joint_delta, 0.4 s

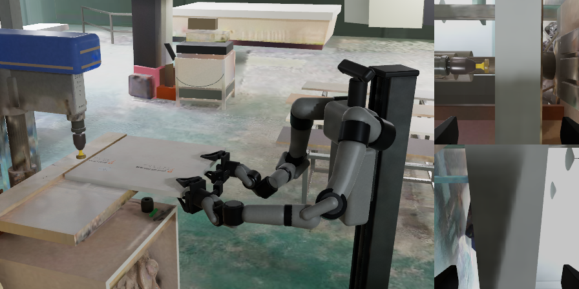R joints 4 31 -43 -125 -123 82 -45, 502 -224 11, 80 -60 1, 0 1 100, 60. L joints -26 20 -27 -82 -60 -36 2, 626 -36 12, 51 -86 0, 0 0 -100, 59. Torso joints 480. Base. Camera 889 1459 718, -24 -91 -34, -97 25 0

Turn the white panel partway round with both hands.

R516485519499496482504501 L500486516507494487493501 B500500500
